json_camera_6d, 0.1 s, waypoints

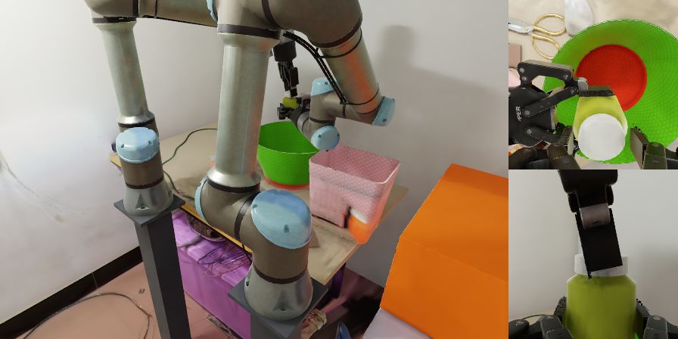R 131 -231 1138, -23 -47 85, 97 -11 20, 61. L 131 -278 1106, 20 84 51, -23 -47 85, 59. Camera 670, 0 -88 -48
{"right": {"position": [0.131, -0.231, 1.138], "rotation": [-0.002, -0.875, -0.483, 0.973, -0.113, 0.201], "gripper": 0.061}, "left": {"position": [0.131, -0.278, 1.106], "rotation": [-0.951, 0.292, -0.098, -0.231, -0.466, 0.854], "gripper": 0.059}}

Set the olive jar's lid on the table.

{"right": {"position": [0.131, -0.231, 1.138], "rotation": [-0.001, -0.879, -0.477, 0.972, -0.113, 0.205], "gripper": 0.021}, "left": {"position": [0.132, -0.279, 1.105], "rotation": [-0.972, 0.148, -0.183, -0.231, -0.461, 0.857], "gripper": 0.059}}
